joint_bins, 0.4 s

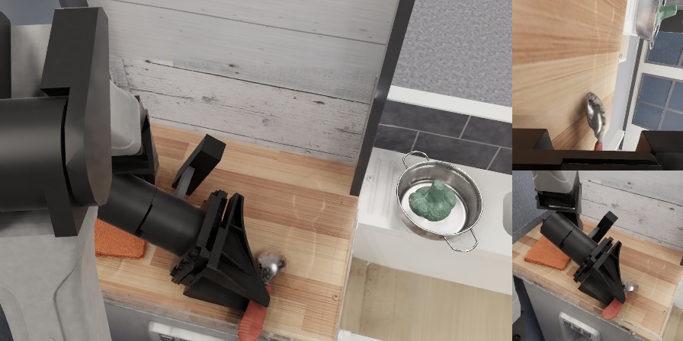R joints 18 117 54 -59 57 32, 208 -67 23, -1 -89 -46, 8 -46 88, 30. Camera -12 -128 603, 55 14 -82, 25 -97 0

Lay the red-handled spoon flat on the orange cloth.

128 129 129 126 128 130 111
